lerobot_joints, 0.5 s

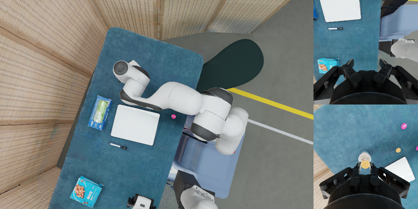R joints -5 22 -5 -108 2 130 61, 620 -353 169, 0 0 -100, -89 46 0, 28. L joints 0 -40 1 -154 0 112 45, 322 252 300, -3 -1 -100, -100 -1 3, 85. Camera 395 -194 1417, 2 -6 -100, -95 -32 0
{"right_j1.pos": -4.7, "right_j2.pos": 21.7, "right_j3.pos": -4.8, "right_j4.pos": -108.3, "right_j5.pos": 2.4, "right_j6.pos": 129.9, "right_j7.pos": 61.3, "right_grip.pos": 33, "left_j1.pos": 0.0, "left_j2.pos": -40.4, "left_j3.pos": 0.9, "left_j4.pos": -154.3, "left_j5.pos": -0.1, "left_j6.pos": 112.0, "left_j7.pos": 44.9, "left_grip.pos": 100}

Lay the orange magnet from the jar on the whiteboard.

{"right_j1.pos": -1.6, "right_j2.pos": 18.0, "right_j3.pos": -4.2, "right_j4.pos": -114.5, "right_j5.pos": 1.7, "right_j6.pos": 132.3, "right_j7.pos": 65.2, "right_grip.pos": 0, "left_j1.pos": 0.0, "left_j2.pos": -40.4, "left_j3.pos": 0.9, "left_j4.pos": -154.3, "left_j5.pos": -0.1, "left_j6.pos": 112.0, "left_j7.pos": 44.9, "left_grip.pos": 100}
